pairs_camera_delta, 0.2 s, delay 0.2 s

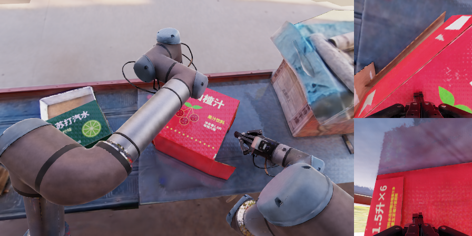R 253 71 957, -66 -32 68, -68 64 -35, 2. L 2 -51 952, 10 69 72, 94 -31 17, 1. Camera 995, 0 -48 -87

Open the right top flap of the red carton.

R: position x=+1 y=-2 z=+5 rotation rx=+1.0 ry=-0.9 rz=+1.2 | L: position x=+0 y=+0 z=+0 rotation rx=-0.1 ry=-0.1 rz=+0.0 grip=-1
